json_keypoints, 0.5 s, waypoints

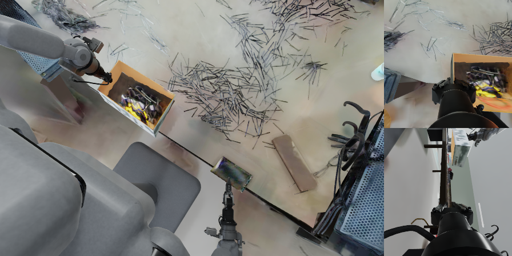R 282 -309 8, 87 49 -1, 1 0 100, 15. L 358 365 109, 13 -3 -99, 7 -100 4, 7. Camera 171 -185 1155, 19 12 -97, 54 -84 0
{"right": {"points": [178.1, -368.1, 9.6, 282.3, -308.8, -8.9, 282.6, -308.7, 25.8]}, "left": {"points": [341.8, 369.1, 227.7, 358.6, 352.0, 109.3, 356.6, 378.5, 108.2]}}

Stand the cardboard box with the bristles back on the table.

{"right": {"points": [177.0, -367.2, 8.9, 281.1, -307.6, -2.4, 281.2, -307.6, 18.1]}, "left": {"points": [402.4, 417.8, 222.5, 419.9, 404.3, 104.1, 418.3, 424.2, 103.3]}}
